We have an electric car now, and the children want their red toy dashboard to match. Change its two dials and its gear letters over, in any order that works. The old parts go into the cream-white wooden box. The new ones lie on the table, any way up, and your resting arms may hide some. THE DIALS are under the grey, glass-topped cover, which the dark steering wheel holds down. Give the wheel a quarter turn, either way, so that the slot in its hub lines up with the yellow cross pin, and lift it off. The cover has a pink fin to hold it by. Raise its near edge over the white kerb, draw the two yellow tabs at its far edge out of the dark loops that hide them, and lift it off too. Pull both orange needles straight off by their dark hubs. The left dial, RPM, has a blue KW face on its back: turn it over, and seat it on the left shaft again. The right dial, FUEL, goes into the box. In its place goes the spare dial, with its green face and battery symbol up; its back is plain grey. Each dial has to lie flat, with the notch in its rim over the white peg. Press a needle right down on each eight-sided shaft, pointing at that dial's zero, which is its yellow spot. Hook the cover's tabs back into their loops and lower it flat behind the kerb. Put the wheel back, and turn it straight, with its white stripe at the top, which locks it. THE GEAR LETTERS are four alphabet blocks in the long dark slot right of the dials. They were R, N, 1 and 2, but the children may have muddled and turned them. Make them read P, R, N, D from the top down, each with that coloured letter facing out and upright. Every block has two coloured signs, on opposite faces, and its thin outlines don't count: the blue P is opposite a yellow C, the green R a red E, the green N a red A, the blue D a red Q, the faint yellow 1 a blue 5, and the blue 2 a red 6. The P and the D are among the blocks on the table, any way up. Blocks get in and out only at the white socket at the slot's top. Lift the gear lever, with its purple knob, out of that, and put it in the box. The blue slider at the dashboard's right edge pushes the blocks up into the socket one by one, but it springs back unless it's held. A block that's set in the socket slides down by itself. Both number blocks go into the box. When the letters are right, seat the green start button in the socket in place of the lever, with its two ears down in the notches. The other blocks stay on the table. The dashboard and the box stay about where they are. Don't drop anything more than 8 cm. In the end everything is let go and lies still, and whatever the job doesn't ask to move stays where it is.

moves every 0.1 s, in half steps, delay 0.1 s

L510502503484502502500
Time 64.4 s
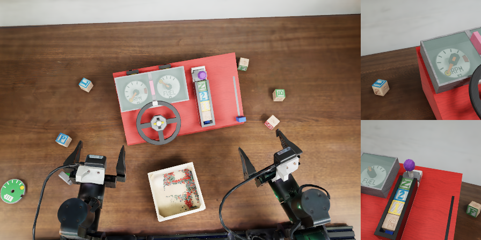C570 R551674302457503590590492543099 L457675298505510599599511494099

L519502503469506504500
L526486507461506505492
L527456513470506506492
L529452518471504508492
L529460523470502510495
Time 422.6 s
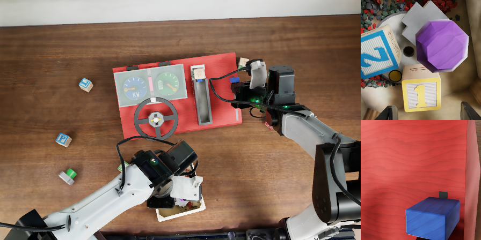C570 R542701352449561561586538535000 L496703272506600496500496400043

L531412554517474493500
L536426574521460494500
L535442587523450497500
L529454587520446501500
L524460590520442501505
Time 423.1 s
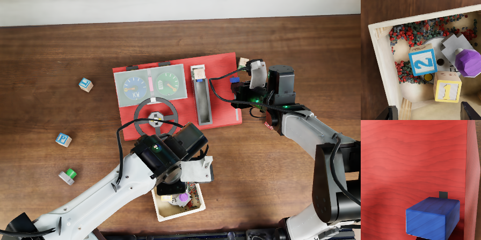C570 R542701352449561561586538535000 L503690281510599504515503401043

L521460593522440500505
L518462596523438499500
L518462598524438497500
L517462601526436494500
L518462603526436494500
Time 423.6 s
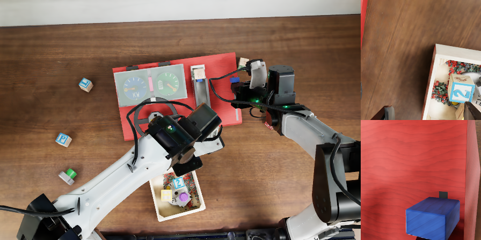C570 R542701352449561561586538535000 L509686295507598516546511412047

L515464602526438494505
L515466602527438491505
L513466601526438489500
L510466599528438489500
L508466600528438489500
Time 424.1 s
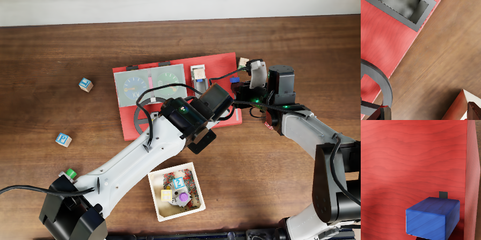C570 R542701352449561561586538535000 L515683311505596528573516433051

L506468599527438487500
L504470600529438486500
L501470599528438484500
L501472597528440484506
L498472596528440484506
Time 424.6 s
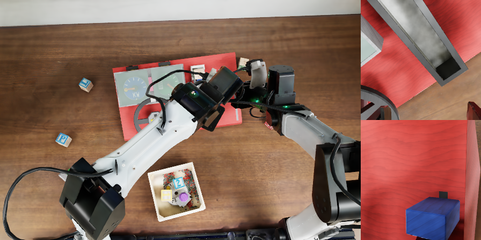C570 R542701352449561561586538535000 L519681326501592540591516462053

L495474595530440483500
L494476595529440482500
L490480593529442482500
L487480585526448485500
L484482573524454486500
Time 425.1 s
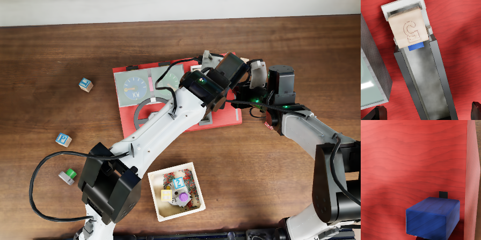C570 R542701352449561561586538535000 L522682341497586551599508493057

L486478555520466492500
L484482545517474495500
L484484545516480496500
L483488544514482497500
L482490542513482499500
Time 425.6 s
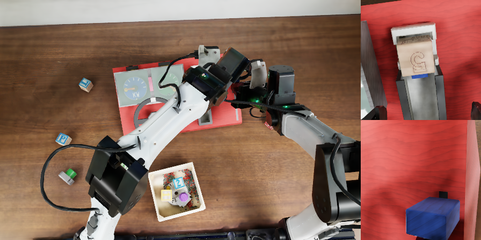C570 R542701352449561561586538535000 L522683347494583555600502507057

L484490541513484499500
L487488542514484498500
L484486541514484498500
L485484536513484499500
L485482532511486500500
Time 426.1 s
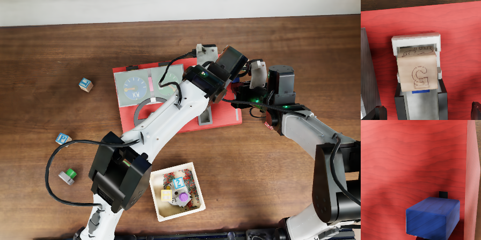C570 R542701352449561561586538535000 L521685350493583556599501511057

L486478529511488500500
L485478526511490500500
L484480524512490502500
L484480524510490503500
L487482521507492501500
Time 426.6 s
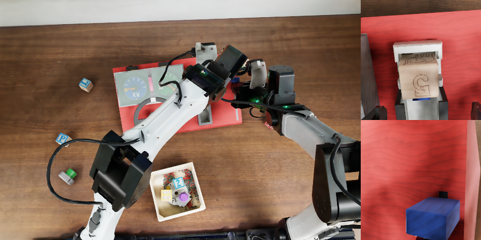C570 R542701352449561561586538535000 L521685352492582557599500513057

L490488513504494500500
L493498503
L497504499
L501504497
L501504497
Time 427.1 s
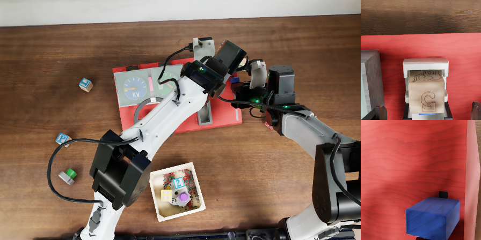C570 R542701352449561561586538535000 L519683354490580560599500516057

hold
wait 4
L502506506
L500514511
L498522516
L498524520
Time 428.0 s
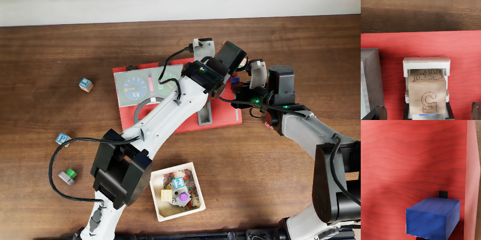C570 R542701352449561561586538535000 L519684355490580559599500517057

L498520516
L499518513
L503516512
L502516514
L500516511
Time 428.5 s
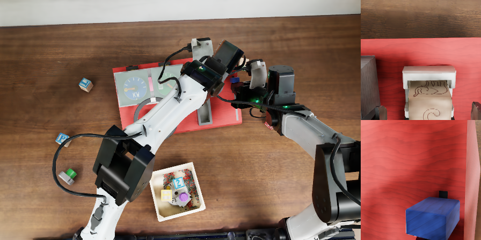C570 R542701352449561561586538535000 L519687357489580559598500518057

L500518511
L502518510
L503516507
L504512505
L503508503
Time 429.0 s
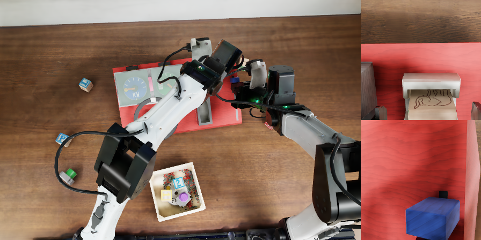C570 R542701352449561561586538535000 L518689359489580559598501518057

L503506503
L503506503
L503506503
L503506501
L502508499
L502508499
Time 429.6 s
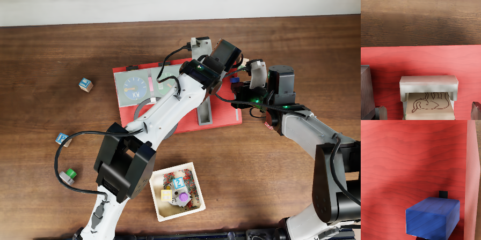C570 R542701352449561561586538535000 L519689359490580560599500517057

L499506498
L499506498
L499504498
L499504498
L497504499
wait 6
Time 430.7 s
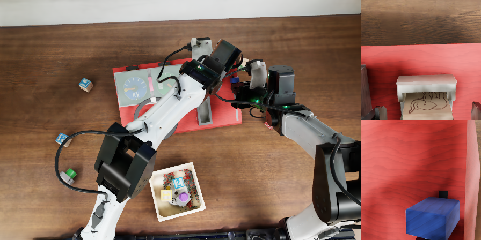C570 R542701352449561561586538535000 L519690359491580559599500516057

hold
hold
L500500500501498502460
L500498500501498502460
L500498500501500502464
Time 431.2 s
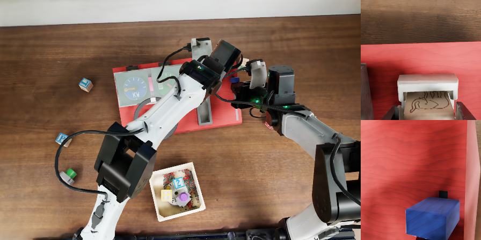C570 R542701352449561561586538535000 L519690359490580559599500516033

L500498500501500502471
L500498500501500502471
L500498500501500502471
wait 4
R504514479495500493500 L501492502
R509526458490502487500 L499486503
R513536441485502480500 L500476500
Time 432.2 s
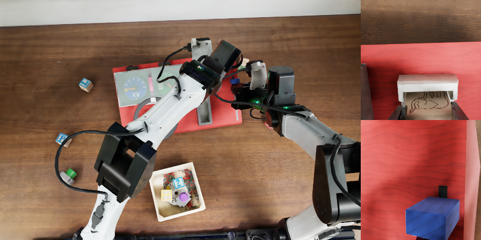C570 R543702350450562560586538533000 L519690359490580559599500516029

R511540437486500476500 L500468496
R509542436486500476500 L500454496
R509544436486498476500 L500444496
R510546435483500474500 L497418488507498497490
R510546435483500474500 L491392478507498495490
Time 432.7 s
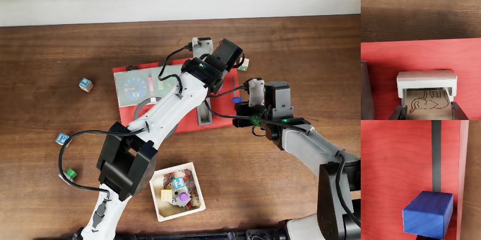C570 R546709337460575553592529528000 L519690358489582557599502516029

R509540442485500478500 L463380478506498498490
R511534452488502481500 L439368484508498499490
R508522473493500488500 L448366495516498496490
R505516485497500493500 L452366498518496497490
R502518478494500491500 L428354497517496500490
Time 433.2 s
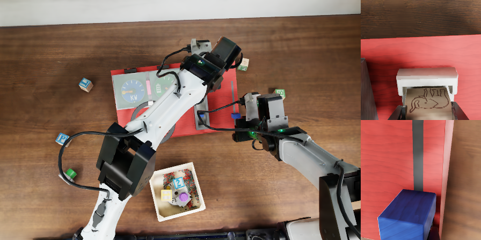C570 R548715327469583546595521525000 L518690355490586549599504513029

R500518478495500493500 L428354499520494501490
R500516485496500495500 L432354502522494500490
R503514490 L436354507527492502490
R501512493 L439354510529490501490
R501512493 L437354510529490501490
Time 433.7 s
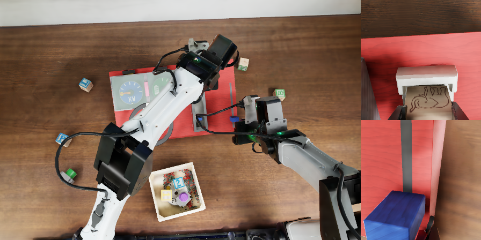C570 R548716326471584546595519525000 L516690353492589545599504511029

R501512493 L437354510529490501490
R501512493 L439354510529490501490
R501512493 L439354510529488501490
R501512493 L437356510529488501490
R501510493 L439354510529488503490
R501510493 L439356510529488503490
R501510493 L437356510531488502490
R501510493 L437356510531488502490
R500500500500500500500 L500500500500500500490
hold
L496494500
L495494498
R510494494 L495494498
R521486487 L495494498
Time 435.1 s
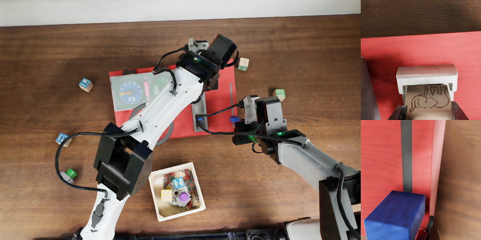C570 R548716325471584546595519525000 L516689353492589545599503511029

R527466487 L493494499
R527438498505498502500 L496494500
R527420519502506506514 L496494500
R528414538495514509506 L496494502
R527416560490522513508 L496494502
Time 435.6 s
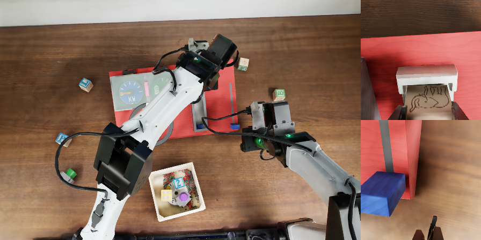C570 R554714318476590537596518520006 L516689353492589545599503511029

R528426569486528514500 L496494502
R527450560478532515512 L496494502
R526460554474536515508 L496494502
R527462551474538517511 L496494502
R528464553476540516508 L496494502
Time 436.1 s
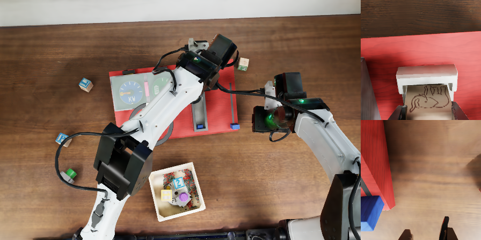C570 R561706325480596522598521498020 L516689353492589545599503511029

R530468548476540514511 L498494501
R530470546476542514507 L498494501
R531474544477542512510 L498494501
R531476544477542512507 L498494501
R530480537474544511511 L498494501
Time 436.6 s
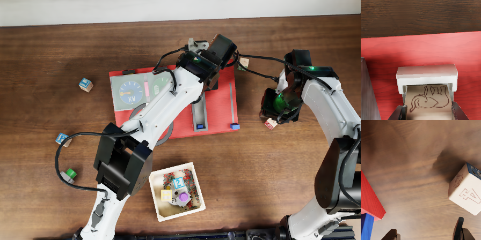C570 R567704329482598503593518469037 L516689353492589545599503511029

R534484536474544511508 L498494501
R533488532476544510512 L498494501
R534490529475544508508 L498494501
R530494527474544506505 L498494501
R529498525476542505500 L498494501
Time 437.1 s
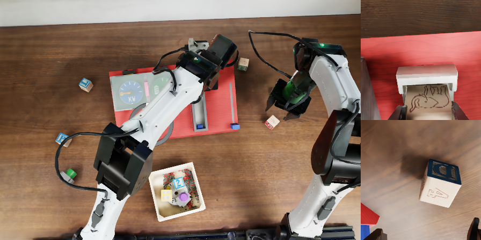C570 R574704331480596483582508444054 L516689353492589545599503511029

R521498524485534506500 L498496501
R513502521493526505500 L498496501
R506502519498520505500 L498496501
R504504516499518507500 L498496501
R504506516499516507500 L498496501
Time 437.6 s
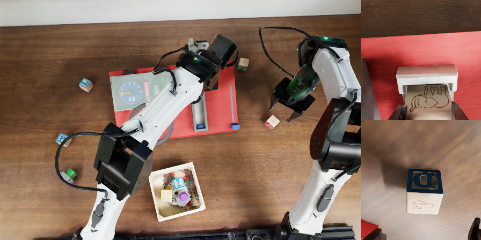C570 R577706332478594474573499432055 L516689353492589545599503511029

R503508514499516507500 L498496501
R505508513497516508500 L498496501
R503506514499514507500 L498496501
R504500516500512506500 L498496501
R502494516503510507500 L498496501
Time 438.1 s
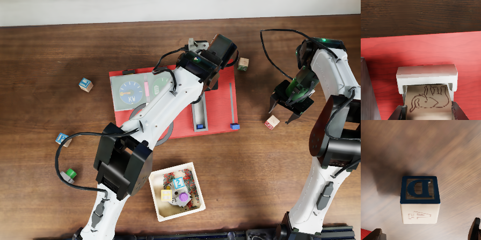C570 R578709331477593471570496429055 L516689353492589545599503511029

R502492516505510507500 L498496501
R502492516505508507500 L498496501
R502492516505508507500 L498496501
R502494516505506507500
R502496510502504506500 L498496501
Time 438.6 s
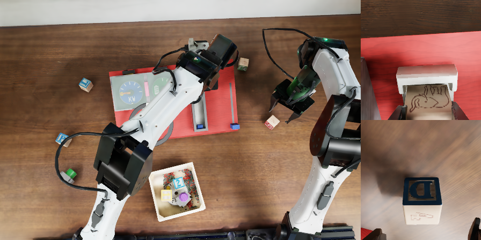C570 R578709332475593473568497427055 L516689353492589545599503511029

R500498504
hold
hold
hold
hold
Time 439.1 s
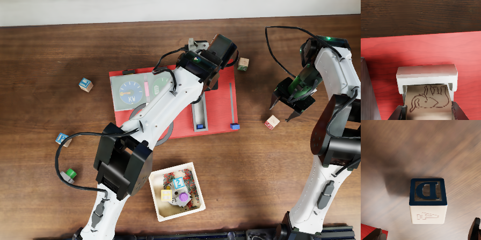C570 R578708333472593474567499426055 L516689353492589545599503511029

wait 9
L500494506
L500492511
L504492516
L508490520
L512492525
L517494526506500500490
L523520525
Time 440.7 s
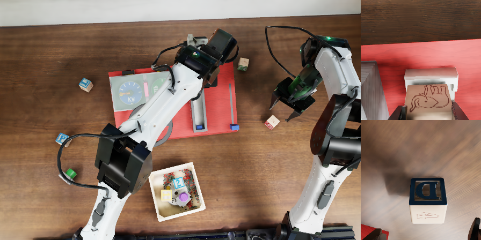C570 R578708333472592474567499426055 L514684354490589545599505512029

L539544512494504496490
L549558504491508495490
L549574499487508495490
L549580497485508495490
L550580497485508495490
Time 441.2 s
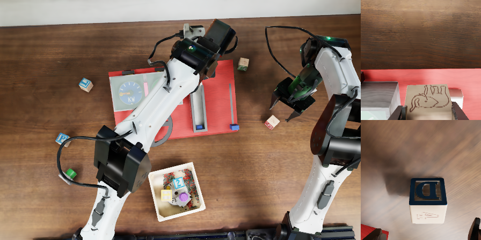C570 R578708333472592474567499426055 L512678357488585550599505515029

L550578495485510495490
L550576495484510493490
L543570495486508493490
L538552493489508494490
L531540492491506495490
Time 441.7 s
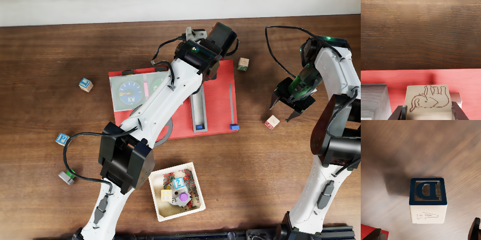C570 R578708333472592474567499426055 L514683358488587548599506514029

L520538492490504497490
L510536494491502499490
L509534494491502499490
L509534494491502499490
L509534494491502499490
L509534494491502499490
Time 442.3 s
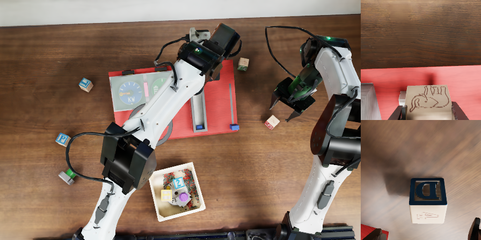C570 R578708333472592474567499426055 L517684358490587548599505512029

L509534494491502499490
L509534494491502499490
L509534494491502499490
L509534494491502499490
L509534494491502499490
L509534494491502499490
R497506497500496500500 L508520488491502499490
R495510493500492500500 L508506482491502499490
R492520490500492500500 L508478471492502497490
R491528489500494500500 L505448464497500497490
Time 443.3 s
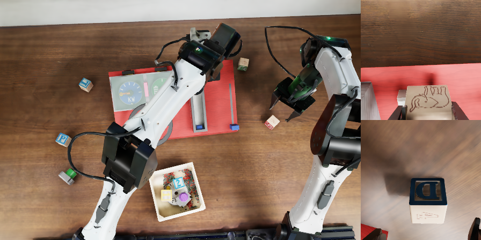C570 R578708333472593474568500427055 L517684357490588546599505511029

R490526485 L502442478505498496490
R490522485 L487416488512496493490
R490522485 L468400485512496493490
R488522486 L454374482513494490490
R487522484 L436362485515494490490
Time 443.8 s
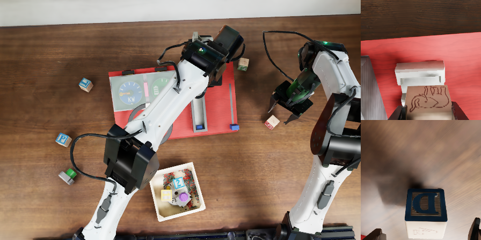C570 R578712332472592474569500427055 L517683351490591540599507509029

R486522486 L417360493515494490490
R485522484 L399374496512492493490
R486516486 L420400496511494495490
R484512487 L422418495508498499490
R485510489 L416428489504498498490
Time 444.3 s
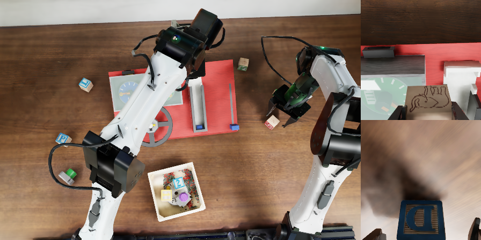C570 R578716331472592474569500427055 L505671351491591540599504513029

R484512487 L398428488500498500490
R482510488 L415430487
R483506490 L419442486503498501490
R485504491 L417452482500500500490
R486504493 L402460477494498502490
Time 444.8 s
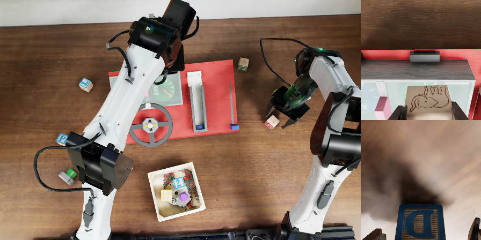C570 R577717331472592473569500428055 L492668352489593535599506514029

R486504493 L416458478
R485504491 L419466477496498502490
R488500492 L418474473494500500490
R494496496 L405480469491500499490
R499492503 L422472473
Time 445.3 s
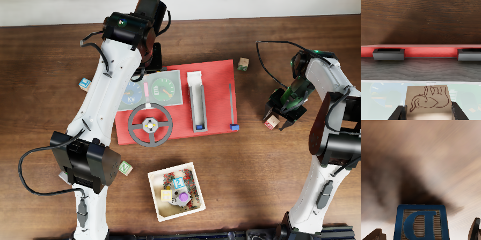C570 R576718329473592472570499429055 L478671351488596526598508516029

R499492503 L425474470496500500490
R500490504 L426480466494500500490
R501490502 L414488464491498499490
R501492502 L429480469
R501494502 L433484467495498498490
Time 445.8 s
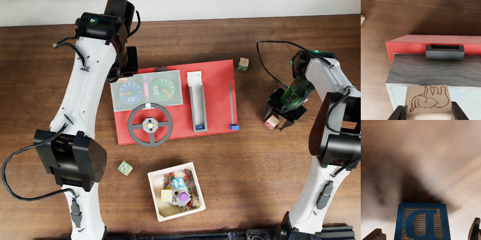C570 R576718329473592472569499428055 L463676349488598517598509518029

L434490464492500497490
L421500461490500496490
L432498465493498499490
L427516465490496502490
L423532464486496503490
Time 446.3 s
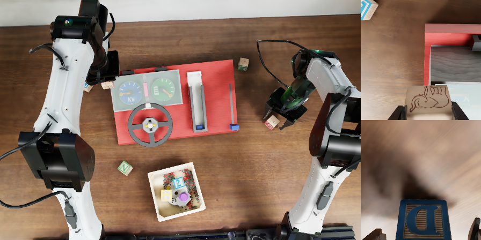C570 R576717330473592473569499428055 L454678346495599511599503517029

L406550460482494503490
L412546465481492508490
L408566464479492511490
L414574464478494509490
L432564465482498503490
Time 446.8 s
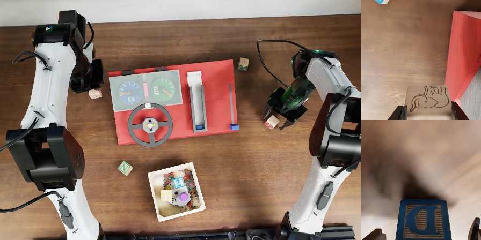C570 R576717330473592473569499428055 L443687342499600502598501520029

L449536471488498503490
L458542472489498500490
L463554472489500500490
L464562469487498499490
L467562468486498497490
